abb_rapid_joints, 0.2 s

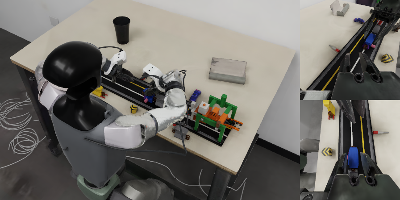R joints -75 -26 71 40 41 18 56, 348 23 52, 1 65 -76, 100 0 1, 32. L joints -49 65 -53 8 -58 21 -33, 357 118 72, 47 -66 -58, -81 -58 1, 22. Camera -354 -464 923, 56 39 -73, 57 -82 0
T_ROB_R: MoveAbsJ [-74.7,-25.5,70.7,40.3,41.3,17.7,55.8], vmax, fine, tool0;
T_ROB_R: g_MoveTo 32.3;
T_ROB_L: MoveAbsJ [-48.6,65.2,-52.6,8.1,-58.5,21.3,-32.6], vmax, fine, tool0;
T_ROB_L: g_MoveTo 22.2;

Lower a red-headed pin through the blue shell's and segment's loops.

T_ROB_R: MoveAbsJ [-75.6,-27.8,70.2,37.4,42.1,19.5,56.2], vmax, fine, tool0;
T_ROB_R: g_MoveTo 32.7;
T_ROB_L: MoveAbsJ [-52.2,57.6,-52.4,13.2,-61.7,30.7,-20.0], vmax, fine, tool0;
T_ROB_L: g_MoveTo 22.5;
